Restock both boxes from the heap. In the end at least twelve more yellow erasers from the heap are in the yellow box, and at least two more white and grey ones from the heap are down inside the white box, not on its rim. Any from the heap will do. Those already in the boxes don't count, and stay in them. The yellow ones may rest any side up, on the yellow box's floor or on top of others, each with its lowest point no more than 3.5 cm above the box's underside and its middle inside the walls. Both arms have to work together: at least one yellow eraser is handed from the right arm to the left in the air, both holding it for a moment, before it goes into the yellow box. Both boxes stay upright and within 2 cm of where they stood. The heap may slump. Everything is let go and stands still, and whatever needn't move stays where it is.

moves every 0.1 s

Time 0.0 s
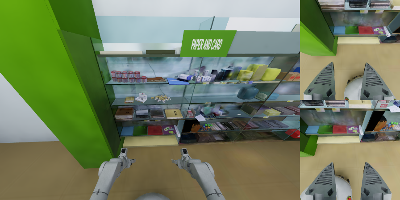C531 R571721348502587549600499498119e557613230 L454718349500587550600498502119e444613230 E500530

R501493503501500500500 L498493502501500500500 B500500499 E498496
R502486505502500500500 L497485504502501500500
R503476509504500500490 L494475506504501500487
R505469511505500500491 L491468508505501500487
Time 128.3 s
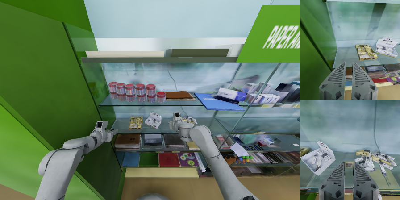C529 R548640399501561579600496502034e567607256 L429631372508557581600499491025e425602224 E500530

R496500496
hold
hold
R500498501
R500498501
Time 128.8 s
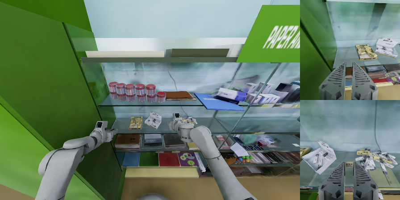C529 R548640398500561579600497502034e566607255 L429631372508557581600499491025e425602224 E500530

hold
hold
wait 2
R491498500
R482497500502499500500
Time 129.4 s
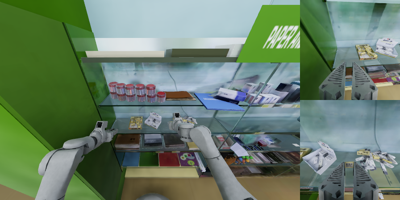C529 R546640398500561579600498502034e566607255 L429631372508557581600499491025e425602224 E500530

R466497500503497500500
R459496500504497500500
R447496500504497500500
R440496501504496501500
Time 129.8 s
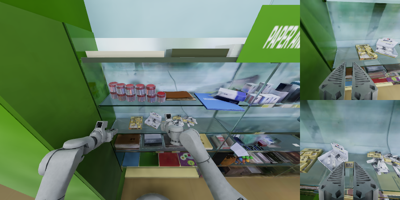C529 R527638398495557582600498507034e560607254 L429631372508557581600499491025e425602224 E500530

R434496501504495501500
R434497502503496501500
R433498502501496501500
R433497502501496501500
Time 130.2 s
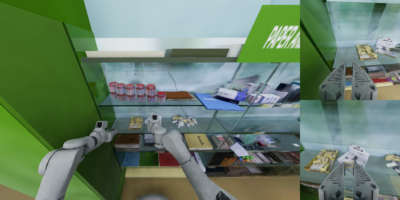C529 R504638397490555583599500513034e552606255 L429631372508557581600499491025e425602224 E500530

R431496500500495500500
R431496499499495500500e459487508
R431492496499495500500e457484507
R427493490497495501500
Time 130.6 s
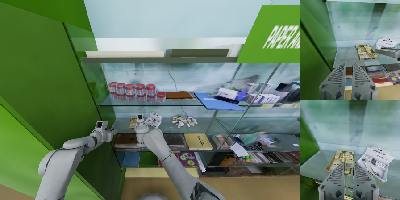C529 R477637396484555582598501519034e537602258 L429631372508557581600499491025e425602224 E500530

R442499497492496499500
R456504505488497498500
R476507507487498497500
R488508506487499497500
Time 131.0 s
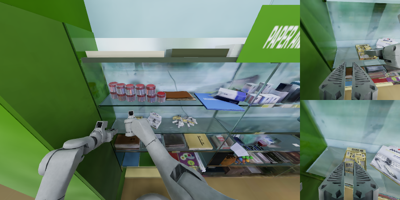C529 R459641396483569571597502522034e522590269 L429631372508557581600499491025e425602224 E500530

R496508504489499496500
R495506501490499497500e493479528
R498506500491499497500e499481530
R503506504491499496500
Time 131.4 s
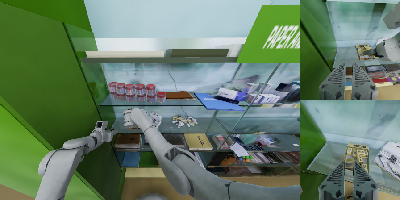C529 R457644396484578561597503523034e519582279 L429631372508557581600499491025e425602224 E500530

R504507504491499496500
R503506503492500496500
R502508503494500497500
R502510504497500498500
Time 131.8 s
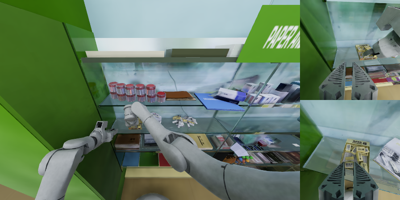C529 R459649396487585550597501523034e518574289 L429631372508557581600499491025e425602224 E500530

R500506503499500499514
R500502501500500499510
R499499500500499499506
hold
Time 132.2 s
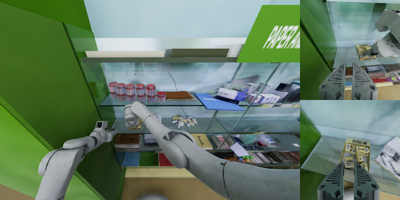C529 R459650397488586550597501522043e518572291 L429631372508557581600499491025e425602224 E500530

hold
hold
hold
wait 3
R501496498503500501500
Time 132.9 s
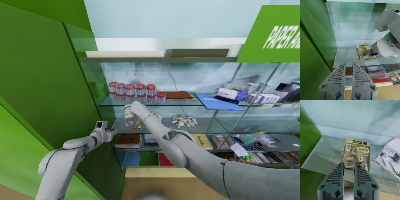C529 R459650397488586550597501523043e518572291 L429631372508557581600499491025e425602224 E500530

R501491497506500502500
R504489494510501502500
R506487493512501502500
R513484493514502503500
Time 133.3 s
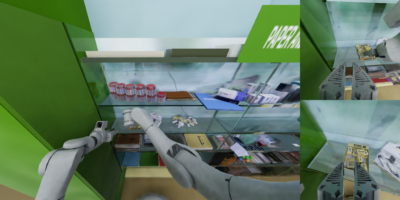C529 R458642395484577562597501524043e524585281 L429631372508557581600499491025e425602224 E500530

R520482495517503504500
R541487501516505502500
R560493507514508501500
R569495511512509499507e528525465
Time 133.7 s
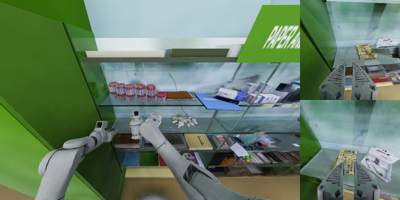C529 R474635397487561578599499517044e537599269 L429631372508557581600499491025e425602224 E500530

R568496508511509498507e522519464
R568500502506509498505
R569501502504509498500
R572499503503510497500e509507479
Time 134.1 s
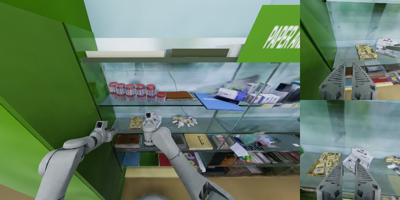C529 R501634399498553584600495505048e545604259 L429631372508557581600499491025e425602224 E500530

R571500501501510496500e502504479
R565504497499509497500
R566502499500509497500
R569502506501509496500
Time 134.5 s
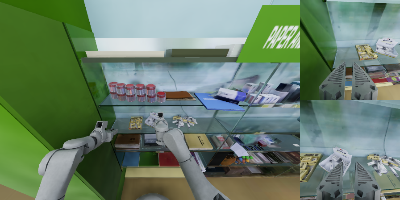C529 R527634400511553584599491493048e548606254 L429631372508557581600499491025e425602224 E500530

R568502512501509496500e503501500
R565503520501509496500e500499507
R559506523501509497500
R554509530497508498500
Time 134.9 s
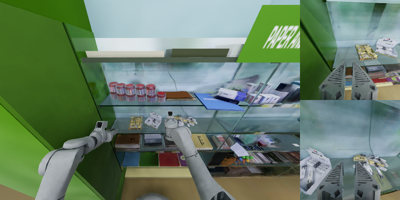C529 R551637408523552582597486481048e549605259 L429631372508557581600499491025e425602224 E500530

R552511534493507499500
R532513529489503503500
R516513523487501505500
R507508517489501504500
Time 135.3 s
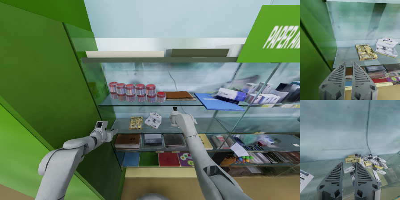C529 R563644418525565571597486479048e549600276 L429631372508557581600499491025e425602224 E500530

R504504513492501503500
R502501507496500502500
R503499503
R503500501
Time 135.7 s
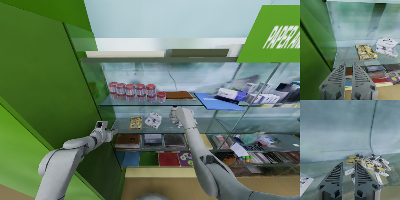C529 R562645420523570568597487480048e548596283 L429631372508557581600499491025e425602224 E500530

R504501500
R504500500
R503500500
R502500500
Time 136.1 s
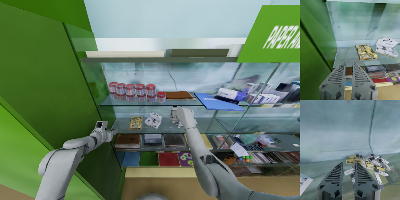C529 R563645420523570568597487480048e548596283 L429631372508557581600499491025e425602224 E500530

hold
hold
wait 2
R507499498501498501500
R514499496502495502500
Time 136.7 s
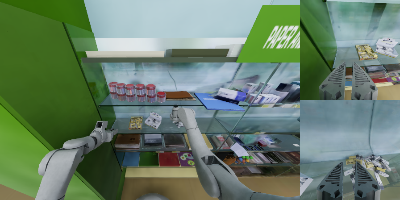C529 R564644420520569569598489482048e552597282 L429631372508557581600499491025e425602224 E500530

R526500491503492503500
R533500488504489504500
R540500485504488505500
R542499486504487505500
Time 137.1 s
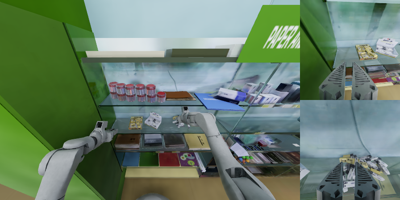C529 R574644416502567574600499498048e572601274 L429631372508557581600499491025e425602224 E500530

R542498486504487505500e574494471
R542499486503487506500e569487472
R541501488502489505500
R536504490502490504500
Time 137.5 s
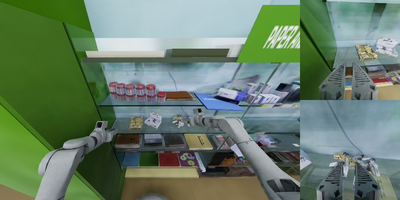C529 R587643412482562576598509517048e595597266 L429631372508557581600499491025e425602224 E500530

R519508500501494502500
R509512510
R497512515
R497510516
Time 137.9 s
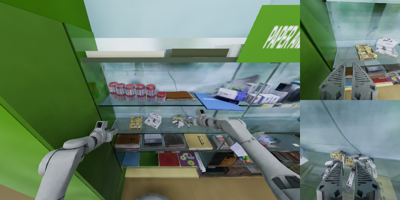C529 R591647415479562575598510520048e599595267 L429631372508557581600499491025e425602224 E500530

R496509514
R496507512
R496506510
R496506509
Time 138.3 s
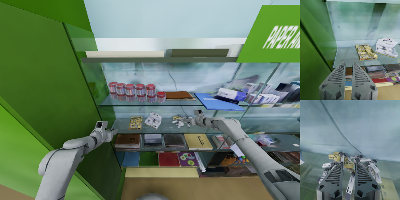C529 R589650419479562575598510520048e597595271 L429631372508557581600499491025e425602224 E500530

R497505505500499500480
R499502502500499500480
R499501501500500499491
R499501501500500499493
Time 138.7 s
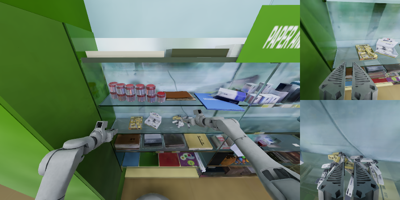C529 R590650420478562575598510520037e597595272 L429631372508557581600499491025e425602224 E500530

R498501501500500499493
R498502500500500500493
R499502500
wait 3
R500496498503500500490
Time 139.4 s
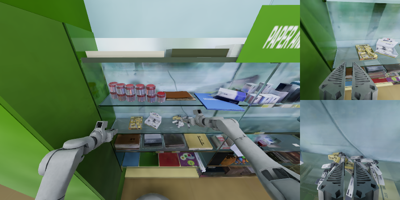C529 R589650420478562576597510520037e596595271 L429631372508557581600499491025e425602224 E500530

R500490497506500501490
R497484493508500502490
R493481490509501502490
R476487483505504501490
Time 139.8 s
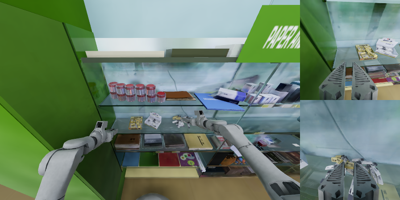C529 R587644417479553582598508519037e595598263 L429631372508557581600499491025e425602224 E500530

R462493479501506499490
R451496475498505499490
R450496475497505499490
R447497474497506499490
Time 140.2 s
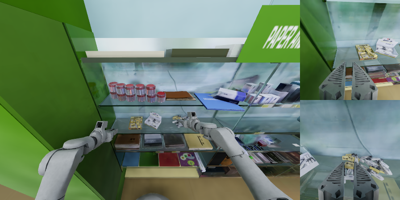C529 R571641409489555583599505510037e585604255 L429631372508557581600499491025e425602224 E500530

R448496475498506499490
R454497479498505499490
R463497482498504499490
R473497486498503499490
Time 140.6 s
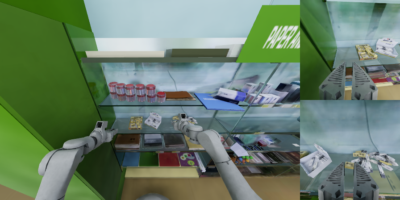C529 R554640401495557582600503503037e571607251 L429631372508557581600499491025e425602224 E500530

R480498490499503499490
R490499495
R496500497
R501501498
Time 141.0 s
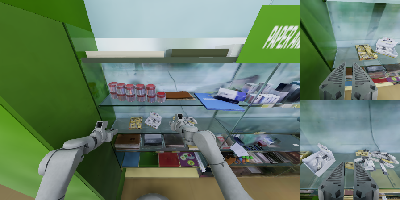C529 R550640399497557582600503501037e567608250 L429631372508557581600499491025e425602224 E500530

R501501499
hold
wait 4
R493499500500499500490
R484498500501498500490
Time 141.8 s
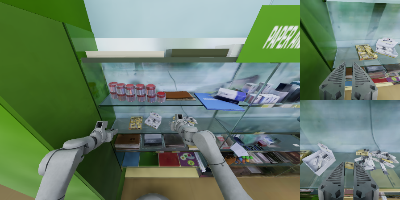C529 R549640398497558582600502502037e566608250 L429631372508557581600499491025e425602224 E500530

R469496500501496500490
R462494501502495501490
R450493502503494501490
R443494502504493500490
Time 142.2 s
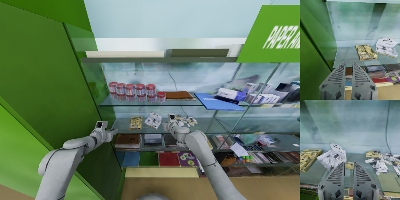C529 R534639398492556582600502509037e564608250 L429631372508557581600499491025e425602224 E500530

R438495503504492501490
R438495503504493501490
R436496503503493501490
R435497503503492501490
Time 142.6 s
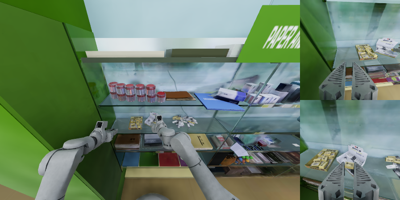C529 R508638397482553583598502520037e558608252 L429631372508557581600499491025e425602224 E500530

R436496503503492501490
R436496502503492501490
R435494498503492501490
R435493495503492502490
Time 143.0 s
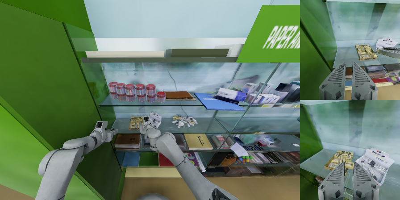C529 R478637395471549582594501533037e551606256 L429631372508557581600499491025e425602224 E500530

R438493495503492502490
R443494496503493501490
R463505506500496500490e479492511
R480516516497499499490e479490517
